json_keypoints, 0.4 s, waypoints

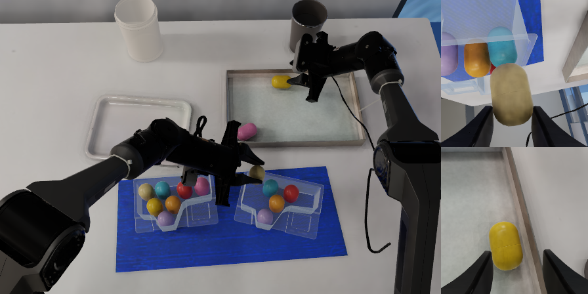R 575 -169 66, 32 56 -76, 95 -19 26, 40. L 297 -60 120, 0 -77 -63, 97 -15 18, 31. Camera 9 1 855, 42 1 -91, 0 -100 -1
{"right": {"points": [535.8, -237.0, 156.7, 546.3, -163.5, 57.8, 602.9, -175.1, 73.4]}, "left": {"points": [297.0, 32.7, 196.1, 321.6, -64.0, 124.6, 271.7, -56.3, 115.5]}}

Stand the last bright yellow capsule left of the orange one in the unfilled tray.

{"right": {"points": [536.8, -237.4, 133.4, 548.3, -163.9, 34.7, 604.2, -175.6, 50.3]}, "left": {"points": [298.7, 34.3, 177.4, 321.2, -62.0, 105.5, 275.5, -55.0, 97.2]}}
